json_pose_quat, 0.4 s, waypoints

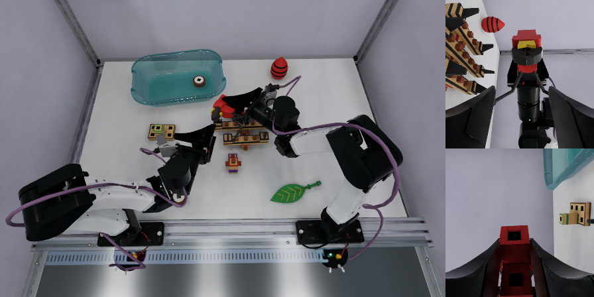R 362 4 203, 68 73 -2, -1 -2 -100, 31. L 252 53 196, 97 -25 -2, 1 -5 100, 64. Camera -165 17 872, 48 0 -88, -1 -100 -1
{"right": {"position": [0.362, 0.004, 0.203], "rotation": [0.650, -0.666, 0.261, -0.256], "gripper": 0.031}, "left": {"position": [0.252, 0.053, 0.196], "rotation": [0.542, 0.574, 0.428, 0.440], "gripper": 0.064}}

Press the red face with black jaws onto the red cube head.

{"right": {"position": [0.360, 0.006, 0.209], "rotation": [0.657, -0.663, 0.255, -0.254], "gripper": 0.018}, "left": {"position": [0.260, 0.045, 0.206], "rotation": [0.559, 0.564, 0.428, 0.432]}}
